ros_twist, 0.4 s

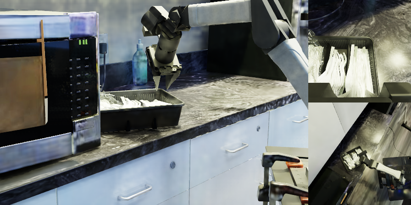R 322 452 117, 65 27 -71, 42 -91 4, 30. Camera -1020 291 387, 96 13 -23, 14 -99 0

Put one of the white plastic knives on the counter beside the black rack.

twist: {linear: {x: 0.063, y: 0.020, z: -0.005}, angular: {x: 0.05, y: -0.09, z: 0.02}}
gripper: {position: 0.030}
